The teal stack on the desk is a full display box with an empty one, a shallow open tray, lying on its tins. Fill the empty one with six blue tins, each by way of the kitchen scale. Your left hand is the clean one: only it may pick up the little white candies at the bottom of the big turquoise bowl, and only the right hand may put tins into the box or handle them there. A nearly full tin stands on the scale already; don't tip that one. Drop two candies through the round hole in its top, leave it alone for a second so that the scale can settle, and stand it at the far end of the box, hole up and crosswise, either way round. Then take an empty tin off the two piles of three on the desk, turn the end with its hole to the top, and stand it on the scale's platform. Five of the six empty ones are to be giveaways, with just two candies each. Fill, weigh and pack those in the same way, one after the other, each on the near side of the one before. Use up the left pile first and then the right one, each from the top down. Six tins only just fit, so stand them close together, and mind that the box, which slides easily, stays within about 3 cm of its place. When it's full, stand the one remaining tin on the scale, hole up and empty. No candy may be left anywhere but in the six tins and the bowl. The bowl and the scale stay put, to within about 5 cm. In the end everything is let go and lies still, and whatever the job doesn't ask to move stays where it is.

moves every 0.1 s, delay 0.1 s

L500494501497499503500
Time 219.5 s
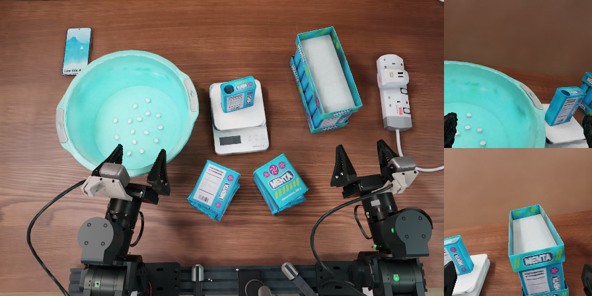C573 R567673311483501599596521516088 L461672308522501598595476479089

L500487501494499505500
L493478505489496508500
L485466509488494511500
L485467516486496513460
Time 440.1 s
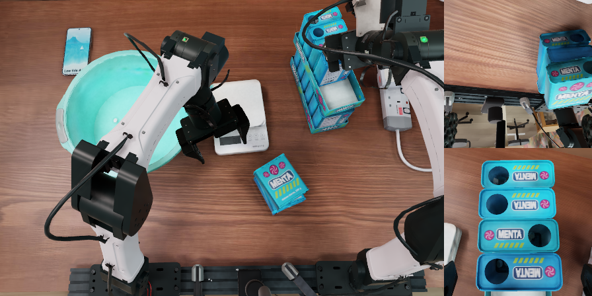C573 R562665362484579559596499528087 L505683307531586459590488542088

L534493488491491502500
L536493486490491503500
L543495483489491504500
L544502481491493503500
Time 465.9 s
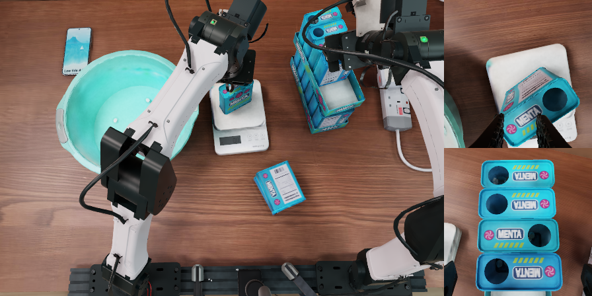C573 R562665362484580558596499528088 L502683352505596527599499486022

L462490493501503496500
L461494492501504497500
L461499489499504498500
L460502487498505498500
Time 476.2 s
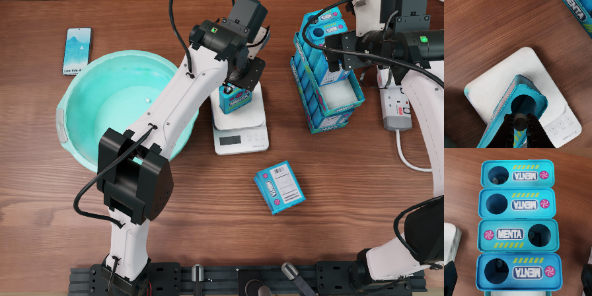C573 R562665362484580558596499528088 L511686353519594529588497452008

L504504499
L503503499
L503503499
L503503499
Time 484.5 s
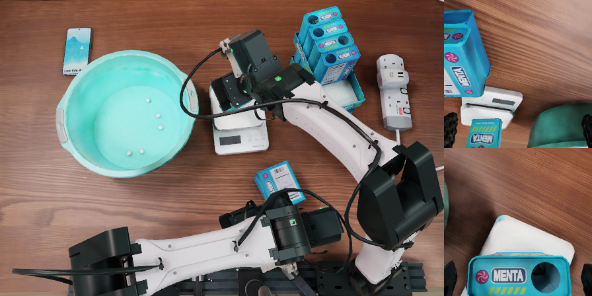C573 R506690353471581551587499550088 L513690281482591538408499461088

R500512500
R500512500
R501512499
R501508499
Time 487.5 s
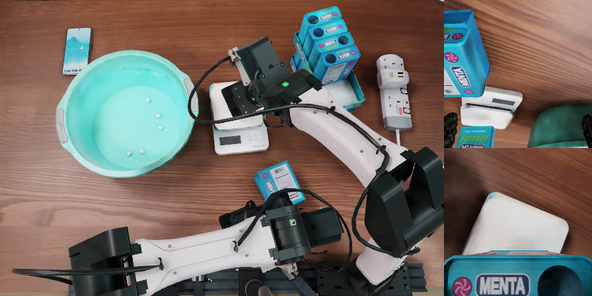C573 R513687349475583550588498547080 L513690281482591538408499461088

R530460485504503503490
R532465484504503502490
R534468483504504502490
R534470482504504502490
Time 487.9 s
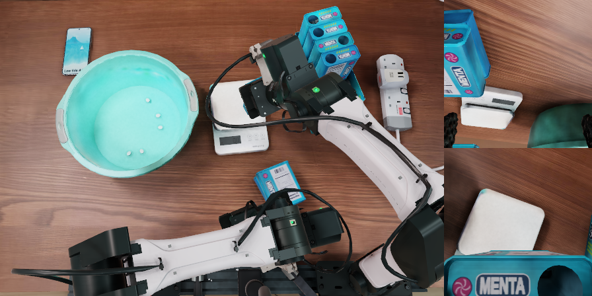C573 R523678343476582552590498544080 L513690281482591538408499461088

R536468483504504502490
R537468484504504502490
R536471485504504502490
R534467491506504503490 L504497505
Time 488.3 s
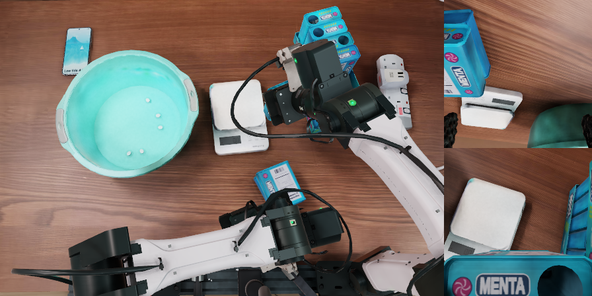C573 R535671337478581555592498540080 L513690281482591538408499461088

R533464496507504503490 L507495510
R534461500507504503490 L511492514
R525466501507502502490 L513492514
R527468508507502502490 L521499520
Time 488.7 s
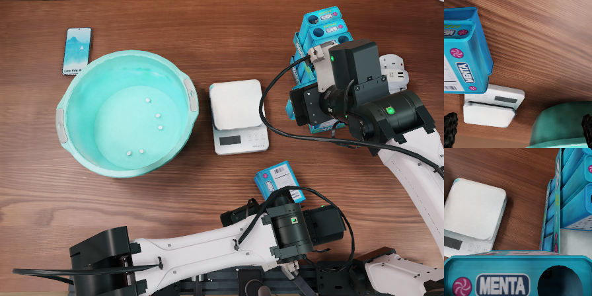C573 R545665336480580557593498536080 L515688283483591539408499461088

R532471512506503502490 L529504526501500499500
R536473514505504502490 L533507530
R536473516507503501490 L533511531
R534475518509503501490 L534513532
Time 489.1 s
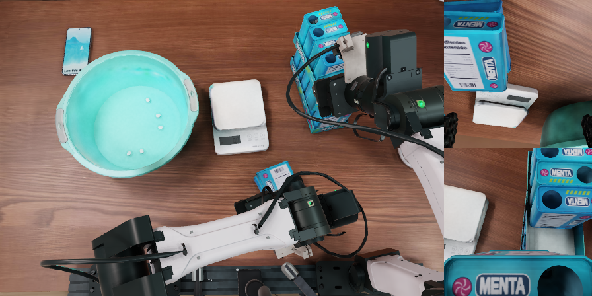C573 R557661339483578560595497531080 L523690289483591538408499461088

R532479518508503501490 L532514530501501499500
R521491515506501501490 L525515523
R511500511504500501490 L519513517501501499500
R505508507 L515511514
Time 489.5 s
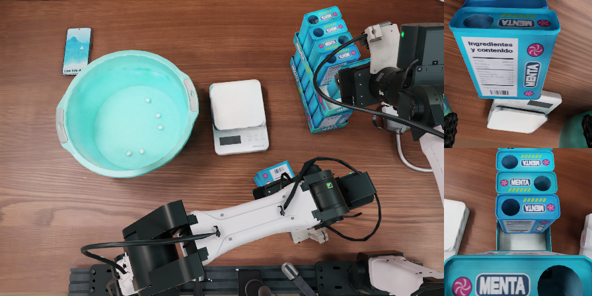C573 R565659343485575565596496528080 L530695295483591538408499462088

R504514503499500501490 L514510513501500498500
R505511502 L512508512
R504505504 L507508510
R504504505 L504509508501500501500
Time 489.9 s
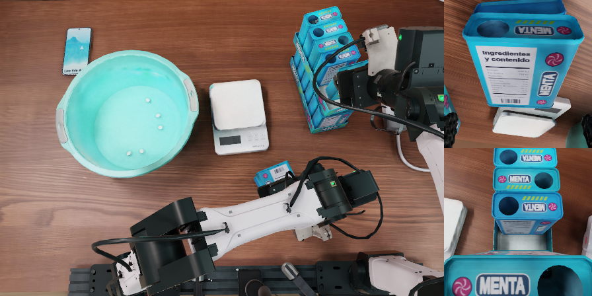C573 R565663344484576563596496529080 L532697296485591539408501462088

R503504505 L501511507
R503505505 L498514506500500503500
R503505505 L496516505499500504500
R503504505 L494517504499500504500
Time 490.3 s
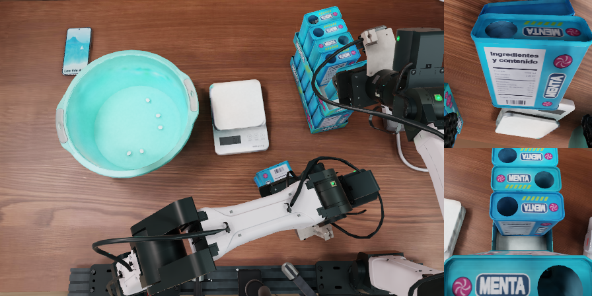C573 R565665345484575564596496529080 L533698296486591539407502462088

R503502504 L495516505499499504500
R503500503 L496513505500499503500
R503499503 L497511505500499503500
R503498503 L497511505
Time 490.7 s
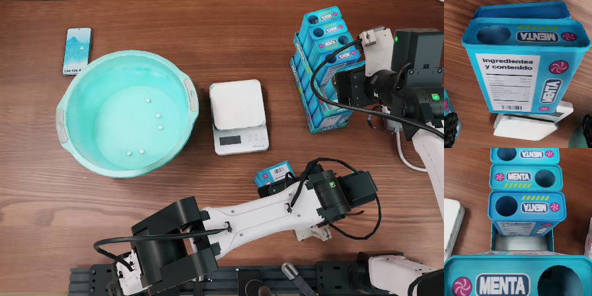C573 R565666345484575564596496529080 L532699296485591539407501462088

R503499502 L497510505
R502499502 L497510506
R501499501 L497509505
L498506504
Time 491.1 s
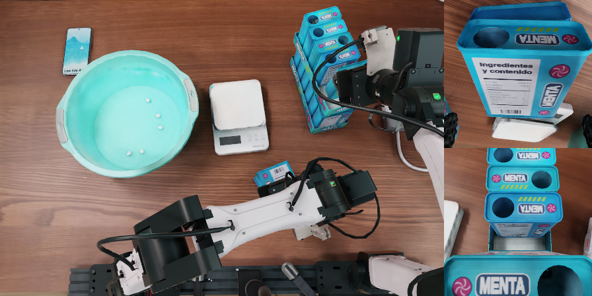C573 R566666346484575564596496528080 L532701297483591538408499462088

L499502502
hold
hold
hold
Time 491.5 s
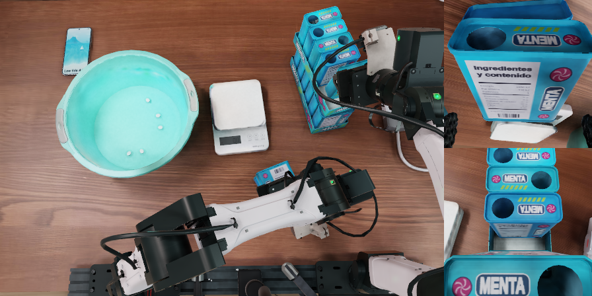C573 R566666346484575564596497528080 L531702297482591539408498461088

hold
R499505504499500500490
R499511508
R498519512497500500490
R497522511496500500490
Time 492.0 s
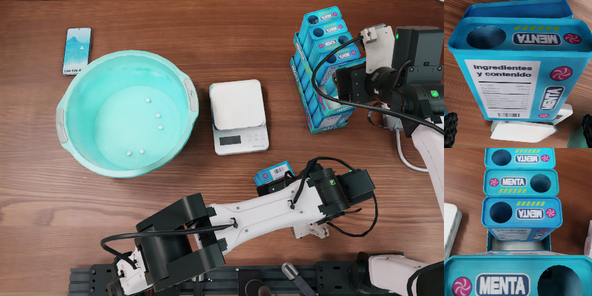C573 R565668348484575564596497528080 L531702297482591539408498462088

R497519507496500500490
R497516506496500500490
R497513505497500500490
R496513506
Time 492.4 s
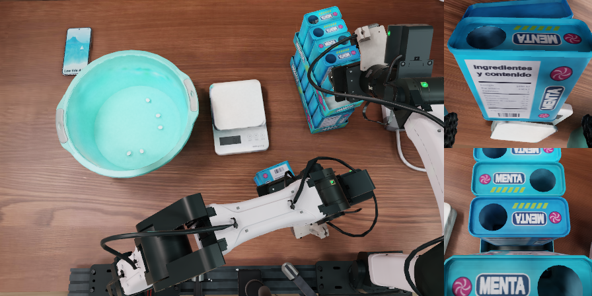C573 R565674351484578561596498528080 L531702297482591539408498462088

R496510505498500500490
R497508503
R497508503
R497507504
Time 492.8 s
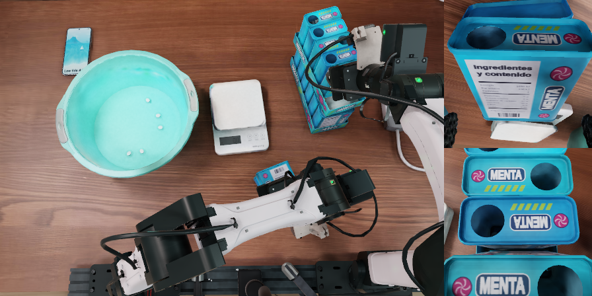C573 R565677353484579560596498528080 L531702297482591539408498462088

R497507505499500500490
R497508503
R497506503
R497502502
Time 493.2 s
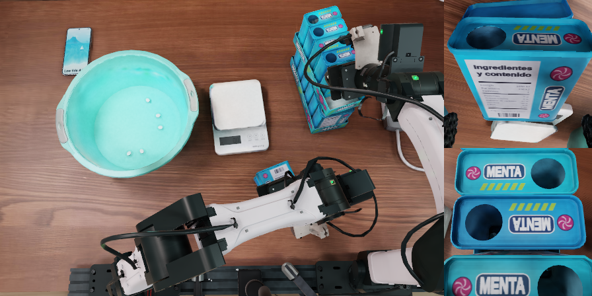C573 R565678354484579559596499528080 L531702297482591539408498462088

R497501501
R497501501
R497501501
R497501501
R497501501
R498501500
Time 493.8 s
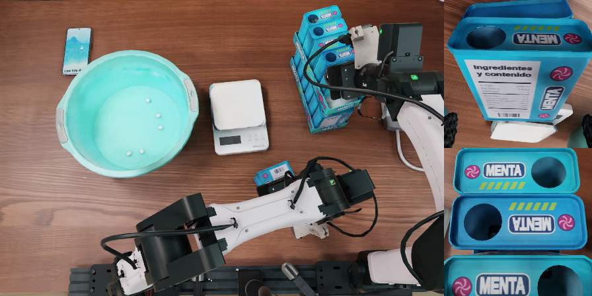C573 R565679354484579559596499528080 L531702297482591539408498462088

hold
hold
hold
hold
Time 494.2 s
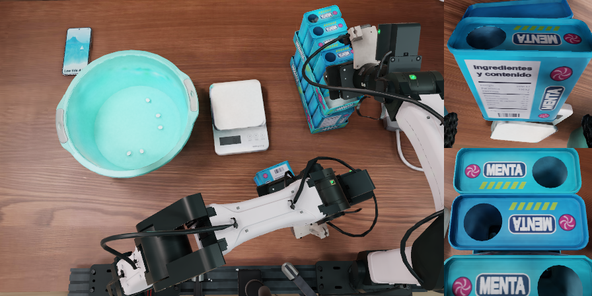C573 R565679354484579559596498528080 L531702297482591539408498462088

hold
R499500500499499500514
R499500500499499500510
R499499500500499500509
hold
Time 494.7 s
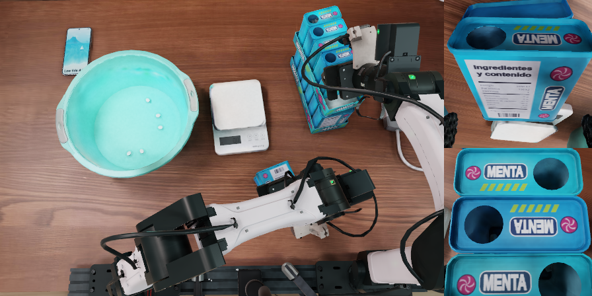C573 R564679354484579559596498528087 L531702297482591539408498462088

hold
hold
R500484500 L500509501
R500469500501500500500 L499518502
R500457503 L496525501
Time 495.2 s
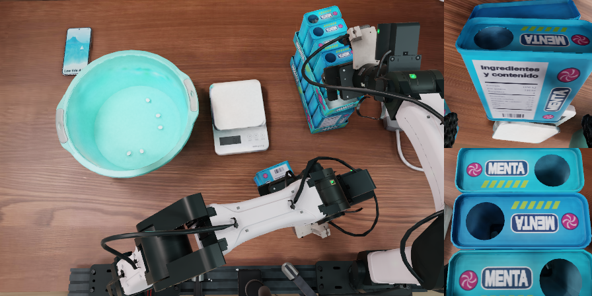C573 R564677353484581557596499528087 L534703298485591540408502462088

R500454503502500500500 L491528499498500504500
R500469502 L493524498498500503500
R500483503 L492527496497500503500
R500497501 L491527493495499504500
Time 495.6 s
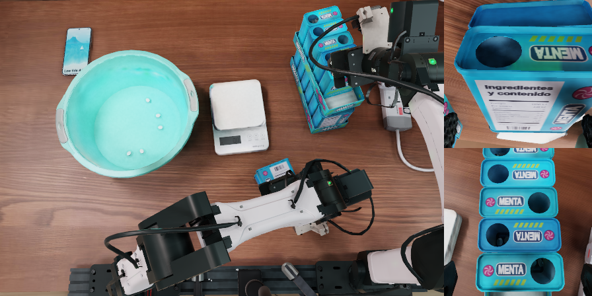C573 R564665354484579559596498528087 L534704301486588545407503463088

L490527490493499504500
L491527489493498504500
R500498500 L491527489493498504500
R500498500 L491527489492498504500
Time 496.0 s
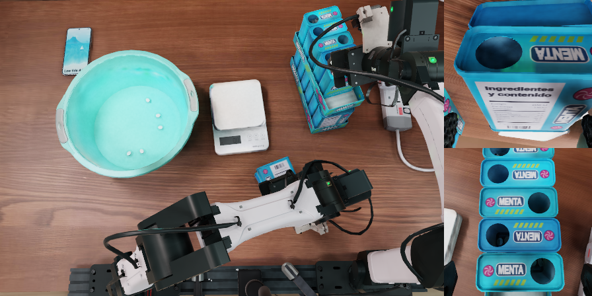C573 R564665354484580558596499528087 L534704301486588545407504464088

L491527489493498504500
L491527489493498503500
L491527489492498504500
L491527489492498504500
L491527489492498503500
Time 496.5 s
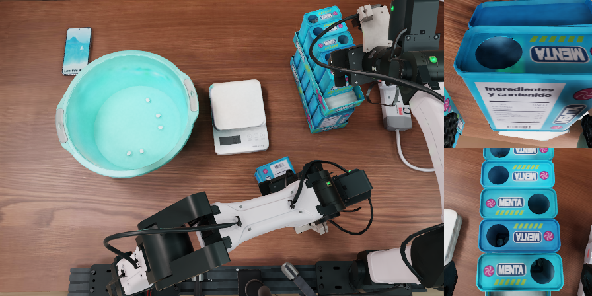C573 R564665354484580558596499528087 L534704301486588546407504464088

L491527489492498503460
L491527488492498504460
L493527487491498503460
L494527486491498502460
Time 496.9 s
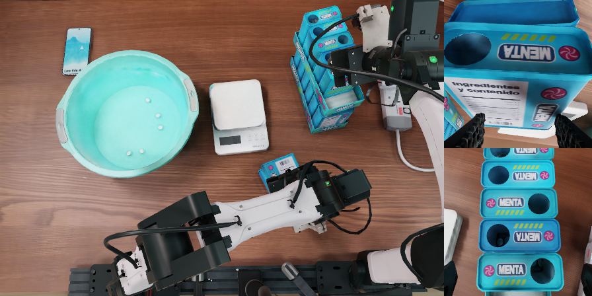C573 R564665354484580558596499528087 L533705302484587547407503464038

L494527486491498502463
L494526485490498502483
L494526485490499502500
L494526485490499502500
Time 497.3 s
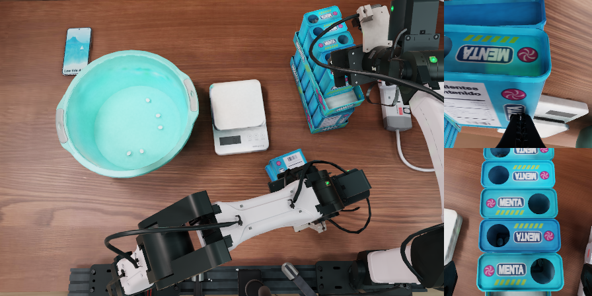C573 R564665354484580558596499528087 L533705302484587547407503463000

L494526484490499502500
L494526484490499502500
L494525484490499502500
L494525484490499502500
L494525485490499502500
L499511486492498500500
L503497487494498497500
L505492488494498496500
L504490488496494495500
L502488491499490494500
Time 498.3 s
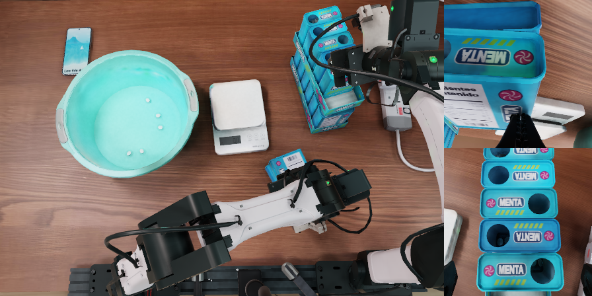C573 R564665354484580558596499528087 L532705300484588544408502461000

L500484499503484490500
L498481505506479488500
L497478510509476486500
L496474513511475485500
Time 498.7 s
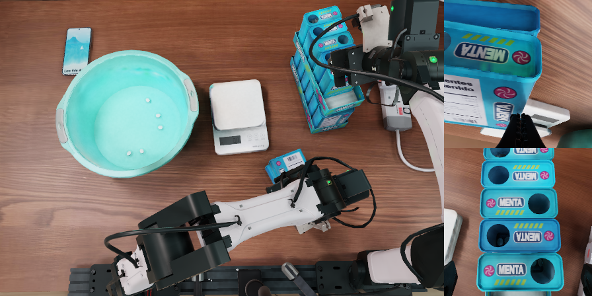C573 R564665354484580558596499528087 L531704300481588543415508447000

L496472516512474484500
L496469516513475483500
L495474515513475483500
L493479515513475483500
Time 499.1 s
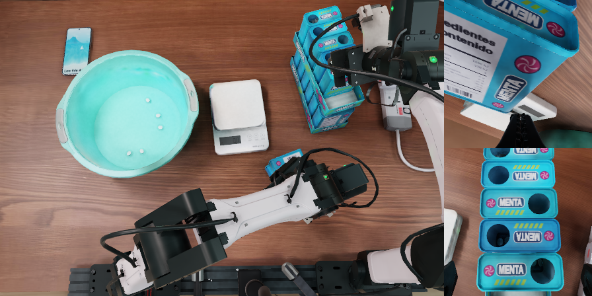C573 R564665354484580558596499528087 L529701304480586547431522431000

L492480515513475484500
L490481515513476485500
L489480515513476485500
L488479516513476485500
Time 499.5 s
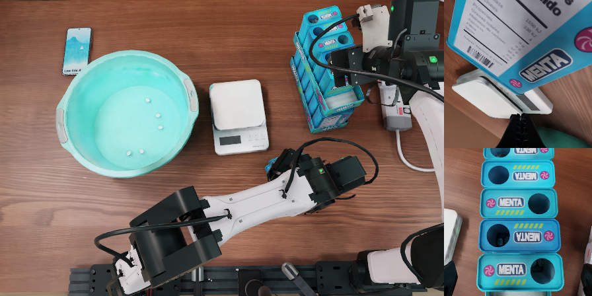C573 R564665354484580558596499528087 L527699308480584551452537421000

L488479516513476484500
L488480516513477484500
L488480516513477484500
L487480516513477484500
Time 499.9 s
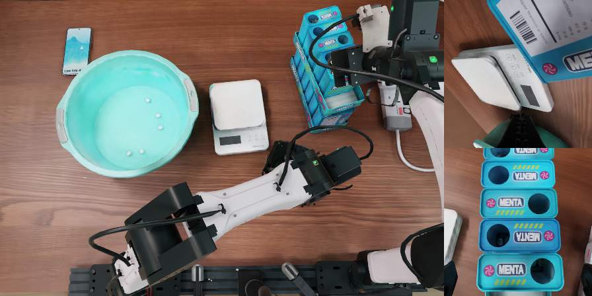C573 R564665354484580558596499528087 L525697313479581555475550417000

L487481516514477484500
L487480516514477484500
L487481516514478484500
L487481517515478484500
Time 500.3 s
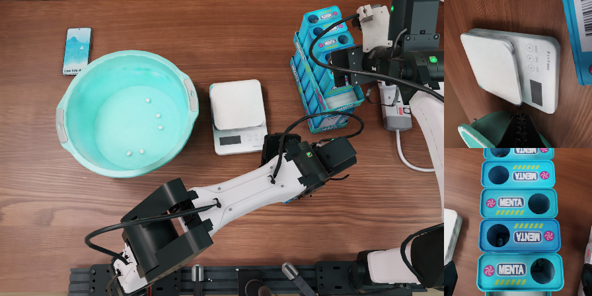C573 R564665354484580558596499528087 L523695319477577559503562421000

L486486517514478485500
L486492516513478487500
L487490517514478486500
L489488518515478484500
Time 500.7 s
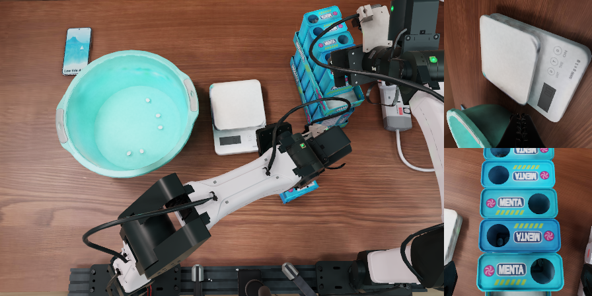C573 R564665354484580558596499528087 L520693324475573563527568432000

L491486519515479483500
L491485520515479483500
L491484520515479483500
L492483520516479483500
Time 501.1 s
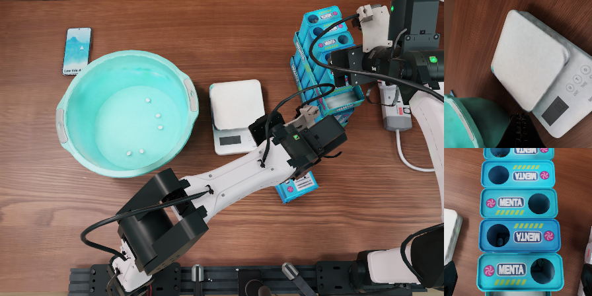C573 R564665354484580558596499528087 L518692329473570566547569446000

L493484521517479483500
L493485521517480483500
L492487521516480483500
L491488520516480483500
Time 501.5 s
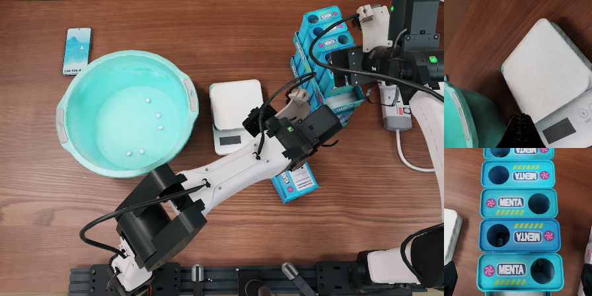C573 R564665354484580558596499528087 L516690335471565570567566466000

L492489519516480483500
L492490519516480483500
L492490519517481483500
L492489520517481483500
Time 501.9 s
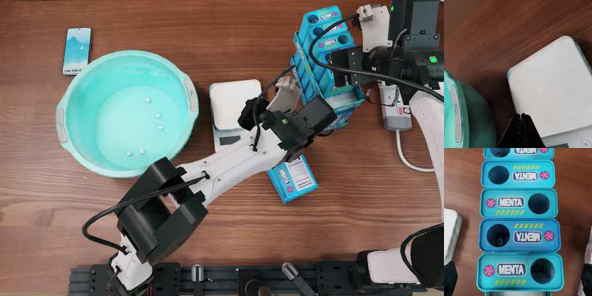C573 R564665354484580558596499528087 L514690341468561573581557487000

L491490518517481484500
L491492518517481484500
L492492518518481483500
L492491518518482483500
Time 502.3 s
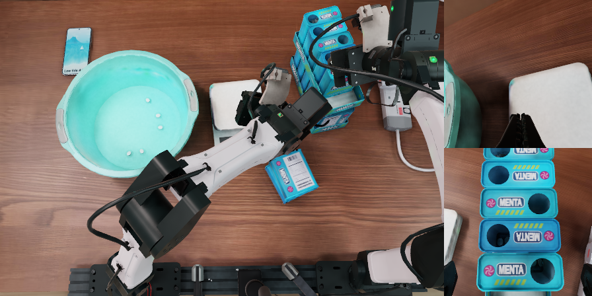C573 R564665354484580558596499528087 L512690346464556575589545509000

L494492516518482483500
L495493515518483483500
L497495513519483483500
L497496512519483483500
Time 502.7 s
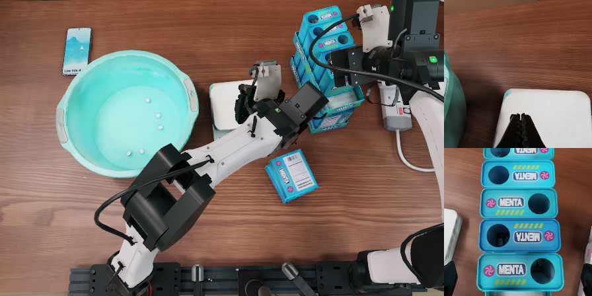C573 R564665354484580558596499528087 L511691351461551577592527529000

L497498510519483483500
L497499510519484483500
L498500508517486485500
L498501505514487487500
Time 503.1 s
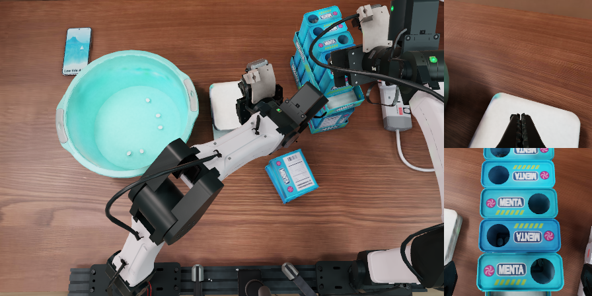C573 R564665354484580558596499528087 L511694353458546578589507544000

L497504502510491492500
L497504500507494495500
L496503499504496498500
L495506497502497501500
